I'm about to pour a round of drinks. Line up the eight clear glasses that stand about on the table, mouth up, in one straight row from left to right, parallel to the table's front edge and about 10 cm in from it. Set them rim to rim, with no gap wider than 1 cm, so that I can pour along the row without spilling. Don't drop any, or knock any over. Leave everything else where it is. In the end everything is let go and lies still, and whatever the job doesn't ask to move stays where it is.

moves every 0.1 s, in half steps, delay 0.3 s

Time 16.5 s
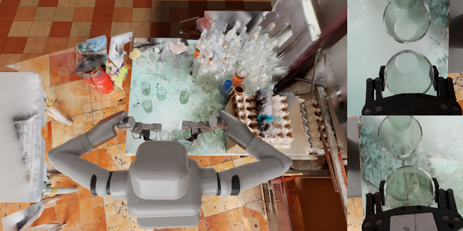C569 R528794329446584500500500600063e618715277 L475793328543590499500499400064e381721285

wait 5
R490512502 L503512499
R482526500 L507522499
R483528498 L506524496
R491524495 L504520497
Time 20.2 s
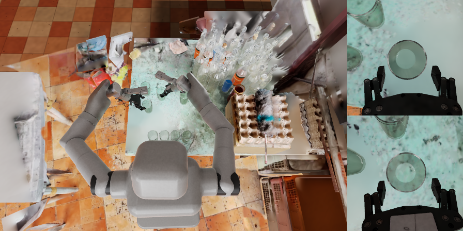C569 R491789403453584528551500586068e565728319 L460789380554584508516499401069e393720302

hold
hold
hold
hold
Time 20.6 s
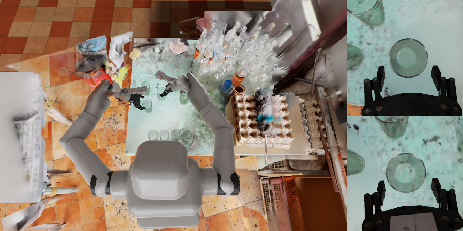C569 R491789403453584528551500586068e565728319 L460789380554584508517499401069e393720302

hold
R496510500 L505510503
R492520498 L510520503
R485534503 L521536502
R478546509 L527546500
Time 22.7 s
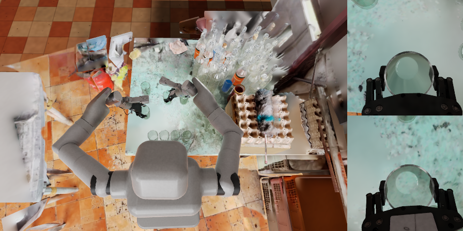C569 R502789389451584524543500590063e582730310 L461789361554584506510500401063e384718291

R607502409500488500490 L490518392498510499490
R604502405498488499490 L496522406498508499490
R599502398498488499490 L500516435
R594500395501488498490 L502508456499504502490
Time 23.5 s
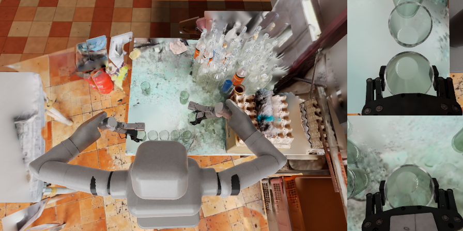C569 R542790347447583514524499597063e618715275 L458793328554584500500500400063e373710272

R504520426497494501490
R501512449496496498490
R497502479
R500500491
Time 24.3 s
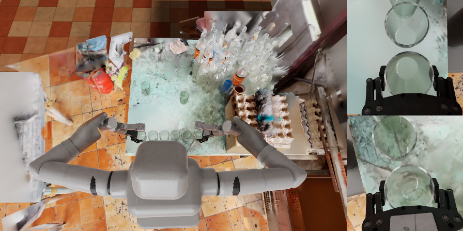C569 R546794330447584510518500598063e623707265 L458794328554584500500500400063e373711272

R485526495 L508522497
R493520496 L506518496
R498512499500500500514 L503510499499500497514
R498506499500500500507 L501504498498500499507
R498492499500500500506 L501492498500500500506
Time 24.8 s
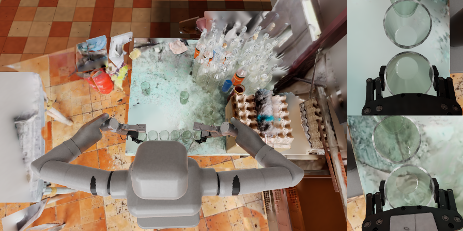C569 R544798329447584510518500598063e623708265 L459797328554584500500500400063e374712273

R498482499 L501480498
R500460500 L500460500
R502446501 L501444503
R498448521501502498500 L499446524500496500500
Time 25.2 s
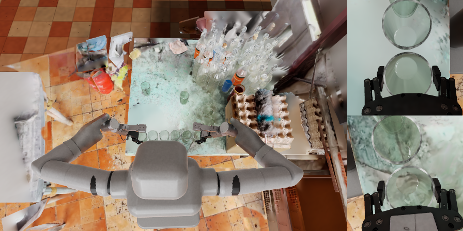C569 R543797329446584510518500598068e623708265 L459796327554584499500499400069e373712273

R495456540499504497500 L498454544500492500500
R482468579498506495500 L499472582503482499500
R473480610500508491500 L499484612503474499500
R463482629500508491500 L496490631502470501500
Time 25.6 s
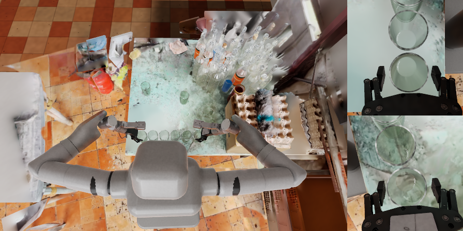C569 R543787334449585509520501598068e621709270 L459786333554584501505498400069e374711275

R463482634498508490500 L497488638503470499500
R462486636498508490500 L499488639501470498500
R462490636498508490500e418522613 L499492639501468498500e551540567
R466500633498510490500e412510608 L501494640501468498500e558538567
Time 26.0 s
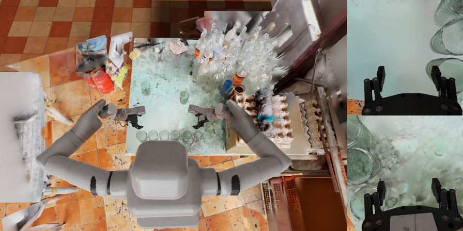C569 R538784359456589511526501597068e612718287 L458785359552584513526499403069e380716285

R464506632498510490500 L501500635501468498500
R472514612496508489500 L499506634500470500500
R472516596497506492500 L498508636500470500500
R483516563498506495500 L499512616500472500500
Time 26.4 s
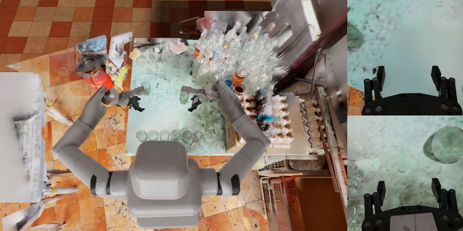C569 R532785382463592512531500595068e598721305 L457785383549584523545499410069e389722297

R489512539 L500516597500476500500
R498506517 L500512565500486500500
R498502504e495484509 L502506544501492498500
Re500486504 L500502522
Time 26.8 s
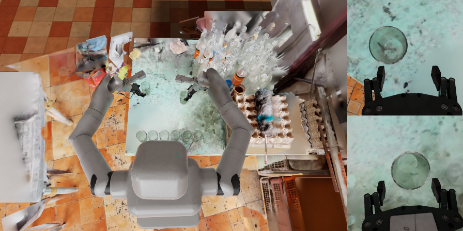C569 R529788397467594513535499594068e584718316 L456788408543584533562499421069e403723309

R508502502 L501500507
R506502501 L501496503
R504502500 L502496501
L502496501
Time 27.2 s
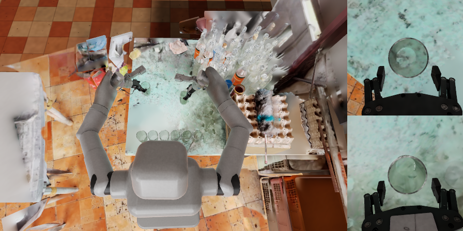C569 R528788397467594512535500594068e583717318 L456789411542584534564499423069e408723313

hold
hold
hold
hold
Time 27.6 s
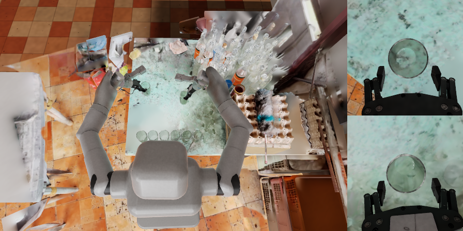C569 R528788397467594512535500594068e583717317 L456789412542584534564499423069e408723313

hold
R498510499 L504510502
R495522497 L507520504
R487538498 L518534509
R479548503 L522548514
R479542503 L520544510
R486532502 L514532507
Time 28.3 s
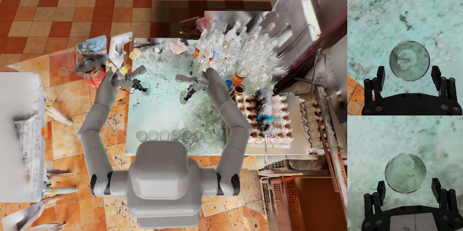C569 R528792397468594513535499594068e582719317 L457791413542584535564500423069e411724314

R491516500498500499485 L507518504499500502484
R494506499498500499485 L504508500500500500484
R494498499500498500489 L502500501500500500489
R496496498500498500491 L500498500500500500491
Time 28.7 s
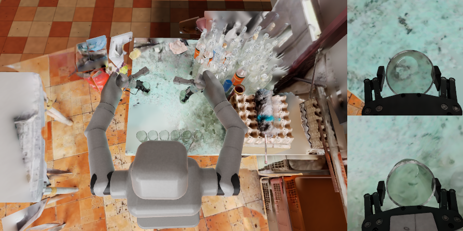C569 R526798398468594512535500594065e578721318 L460798415542584534564499423065e416725316

R497486496500498500491 L500484496500500500491
R500476496500500500491 L499472493500502500491
R518458482500498500490 L494460468501506498490
R532448467 L488452444501510498490
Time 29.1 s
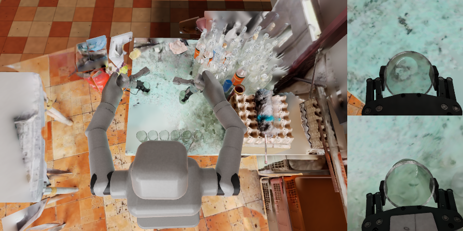C569 R525798397468594512535500594063e579721318 L460797415542584534564499423063e415725315

R557462446502496501490 L476472410500516500490
R567480426502494501490e597482442 L471492384500520500490
R580496408500492500490e600482427 L462504366500522500490
R586500402499492497490 L460504363500524500490
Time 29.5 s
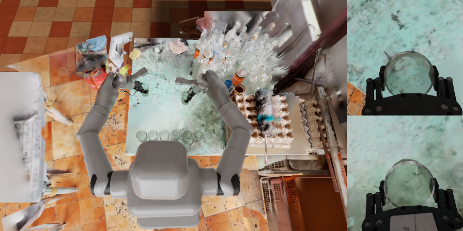C569 R531790391467594512533500594063e589718312 L458789405544584532559500419063e403724308

R581500398500492500490 L460504363498524499490
R574498394500492500490 L458504362497522501490e431478402
R568498389500492500490 L458504362499522502490e439468399
R560498387500492500490 L461504361500524500490
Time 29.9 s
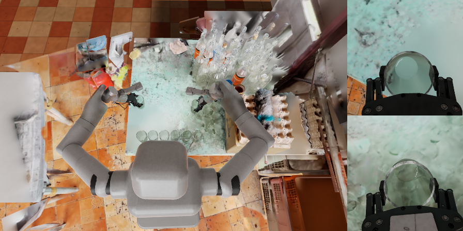C569 R548790372467594509528500596063e607714297 L451789378549584524545500411063e386722291

R548504383500492500490 L468506360498524499490
R537508382500492500490 L471510362497522501490
R520514394500494500490 L481520378497518501490
R511522407498494499490 L488528391497516501490
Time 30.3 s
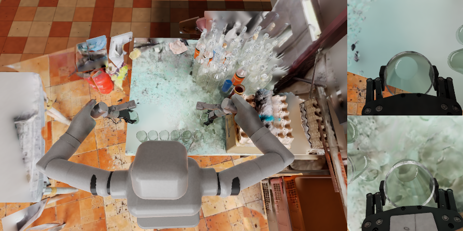C569 R560790349466594508522500597063e619708279 L443789351552584516530500404063e374714273

R502516434 L497522422497512501490
R501506458 L499512448497508501490
R497500483 L501504476
R499500493 L501502489
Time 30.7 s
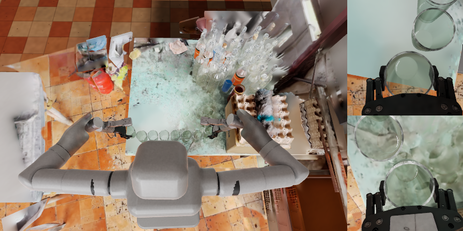C569 R563794331466594506518500598063e624702266 L440793331553584510519500402063e370704262

hold
hold
hold
hold
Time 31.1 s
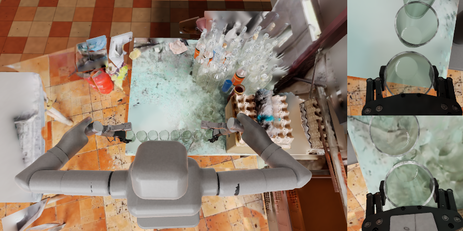C569 R563794329466594506518500598063e624700264 L441793328553584509517499401063e370702261

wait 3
R496512498 L505512498
R495524497 L510526498
R496526495 L510526498
R498522499 L504520500
R499512502500500500514 L500510500500500500514
R498506499500500500508 L500506500500498500508
R498492499500498500506 L500492500500500500506
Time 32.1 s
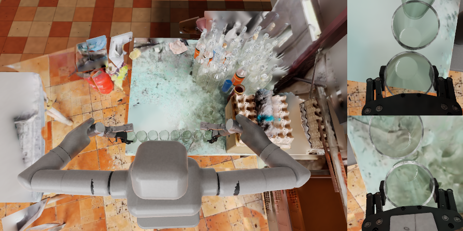C569 R563798329466594506518500598063e624701264 L442798328553584509517500401063e370704262

R498482499 L500482500
R501460503 L497462501
R503444504 L496446503
R507434504 L489436504
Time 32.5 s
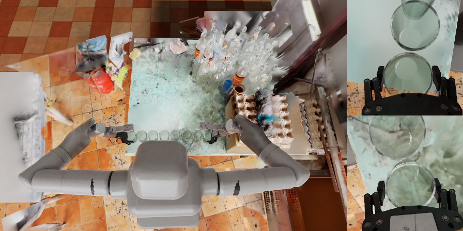C569 R562796328466594505517501598068e624700264 L442795327554584508517499401069e370702261

R510432503 L483434503
R517434502 L472438502
R520436501 L467442499
R519452503 L473458500
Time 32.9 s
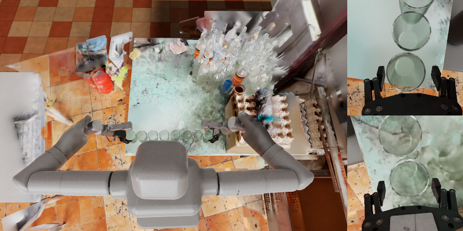C569 R563784328466594505517501599068e625696260 L441783327554584508516499401069e369696258

R512470504 L481474502
R506486501 L493488501
R502494501 L496494503
hold
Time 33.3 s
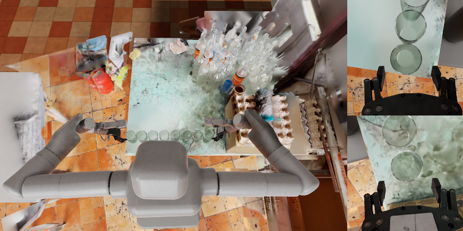C569 R566776328466594506517500598068e625694257 L436776327554584508517499401069e369691255

hold
hold
hold
hold
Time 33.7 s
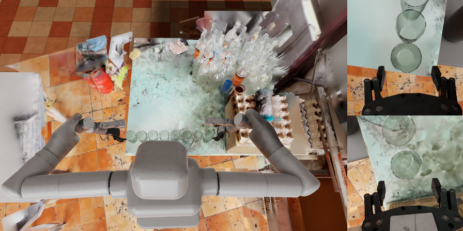C569 R566775328466594506517500598068e625693257 L436776327554584508517499401069e369690254

hold
hold
hold
hold
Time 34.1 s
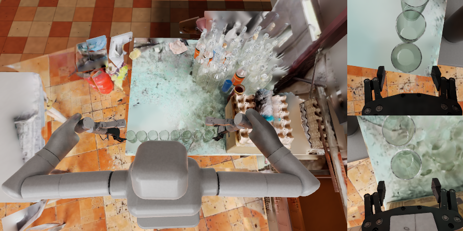C569 R566775328466594506518500598068e625693257 L436776327554584509517499401069e369690254

hold
hold
hold
hold
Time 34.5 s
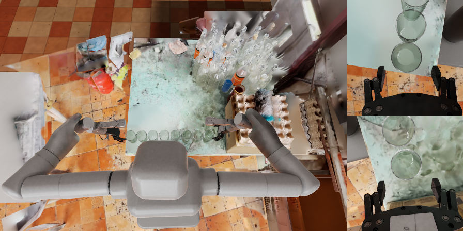C569 R566775328466594506518500598068e625693257 L436776327554584509517499401069e369690254

done
